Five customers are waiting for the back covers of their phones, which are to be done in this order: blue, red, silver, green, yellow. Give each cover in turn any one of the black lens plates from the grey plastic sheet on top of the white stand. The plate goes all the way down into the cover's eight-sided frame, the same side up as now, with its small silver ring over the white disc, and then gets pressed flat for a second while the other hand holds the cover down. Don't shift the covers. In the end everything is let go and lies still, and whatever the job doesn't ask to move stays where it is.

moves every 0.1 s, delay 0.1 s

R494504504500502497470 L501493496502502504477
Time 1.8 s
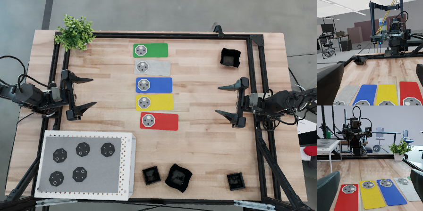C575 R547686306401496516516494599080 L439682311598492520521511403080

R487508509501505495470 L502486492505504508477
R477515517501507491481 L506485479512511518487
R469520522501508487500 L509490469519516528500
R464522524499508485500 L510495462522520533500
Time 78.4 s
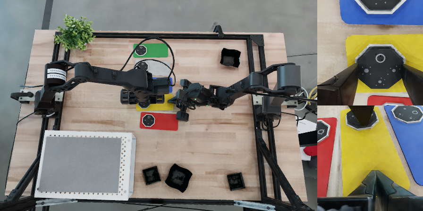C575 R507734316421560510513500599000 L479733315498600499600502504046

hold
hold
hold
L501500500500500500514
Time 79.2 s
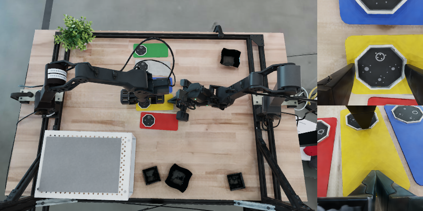C575 R507734316421560510513500599000 L479733315498600499600502504055

hold
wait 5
L501500500500500500460
L501499500500500500460
L501499501500500500460
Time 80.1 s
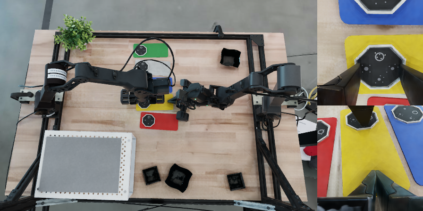C575 R507734316421560510513500599000 L479733315498600499600502504032

L500500500500501500479
L500501500500500500494
L500502500
L500503500
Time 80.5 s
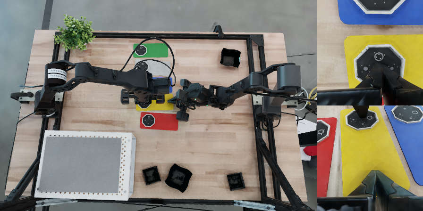C575 R507734316421560510513500599000 L479733315498600499600502504000

L499506500
L499505500
L500504501
L500504500
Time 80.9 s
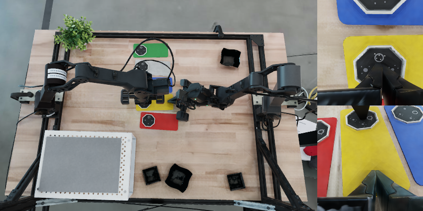C575 R507734316421560510513500599000 L479734315499600499600501504000

L500503500
L500502500
L499503500
L500502501
L499503500
L500503500
L500503500
L500502500
L500502501
L499503500
L500503500
L499499500
L500495500
R497496501 L500493500
R493490501 L500490500
R493491500 L501493501
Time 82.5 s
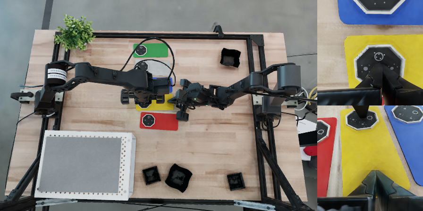C575 R506734316422562510513500599000 L479732315498600499600502504000

R497496500 L501497500
R497495500
R497496500
R497496500
R497496500
R498497500
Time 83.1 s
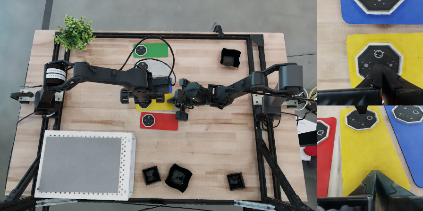C575 R506733317423563510513500599000 L479731315498600499600502504000

hold
R499498500
hold
hold
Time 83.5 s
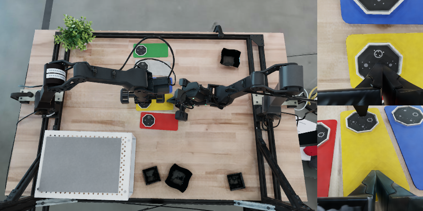C575 R506733317422562510513500599000 L479731315498600499600502504000

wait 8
R503492500500500499540 L498491500500500500540
R505483500500500500540 L496483500500500500540
R519473498500500500540 L484473498500500500540
R532468496500500500540 L472467497500500500540
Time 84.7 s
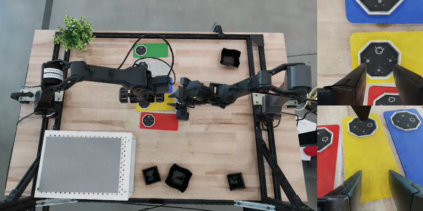C575 R507728316422562510513500599036 L478727315498600499600502504036

R540471495500500499537 L465468496500500500537
R541475496500500500523 L464474496500500500522
R531483497500500500508 L472483497500500500507
R521490497 L482488499
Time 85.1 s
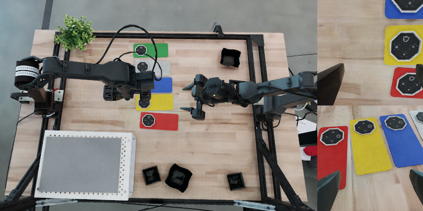C575 R522716314422562510513500599078 L465715314499600499600501504079

R509495499 L492494499
R503498500 L497498499
hold
hold
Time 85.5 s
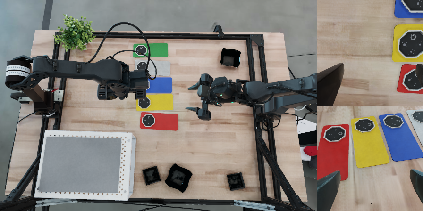C575 R525714314422562510513500599079 L462712314499600499600501504079

hold
hold
hold
hold
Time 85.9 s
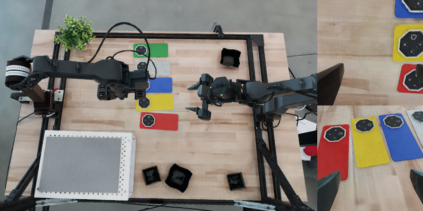C575 R525714314422562510513500599079 L462712314499600499600501504079

hold
hold
hold
hold
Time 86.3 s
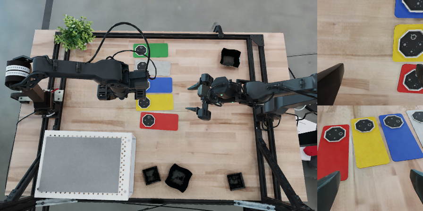C575 R525714314422562510513500599079 L462712314499600499600501504079

hold
hold
hold
hold
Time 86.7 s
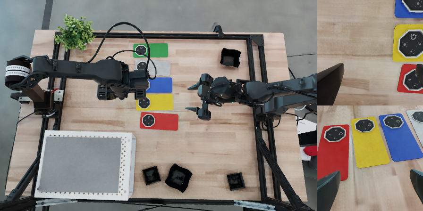C575 R525714314422562510513500599079 L462712314499600499600501504079

done
